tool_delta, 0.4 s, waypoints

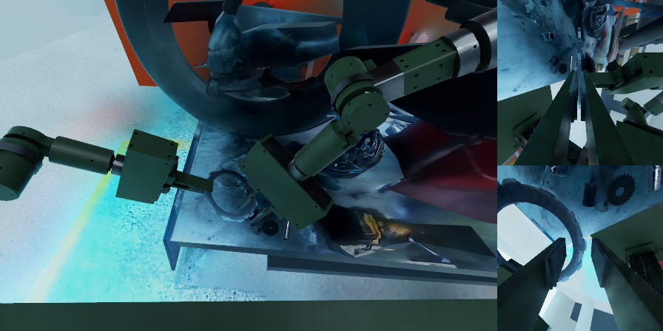R 6 436 224, -49 87 -1, 67 36 -65, 31. L -85 398 257, 87 49 4, 49 -87 1, 3. Base. Head 0 52. Camera 556, 0 79 62, 100 0 0

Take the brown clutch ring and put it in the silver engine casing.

R499501459500500499498 L500500500500500500497 B500500500
